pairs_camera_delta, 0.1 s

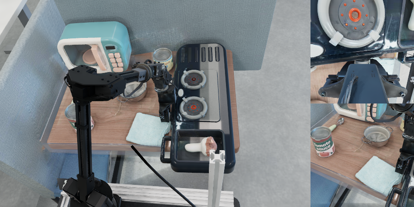R 31 33 869, 16 79 59, -14 61 -78, 28. Camera 744, -13 -60 -79

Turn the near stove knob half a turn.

position x=+0 y=+0 z=-1 rotation rx=+10.1 ry=+0.4 rz=-2.0 grip=-4
